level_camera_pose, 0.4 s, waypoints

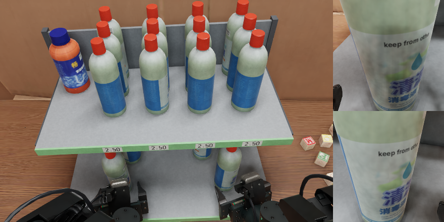R 149 718 372, -32 24 91, 94 -1 34, 97. L -161 716 365, -20 26 94, 98 4 19, 96. Camera 793, -3 74 67, 100 5 0
R537679343468524591594499534097 L460679341480526594598504519096

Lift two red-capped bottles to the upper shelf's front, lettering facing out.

R535677348427520566567500574084 L459677347446523581584501555084
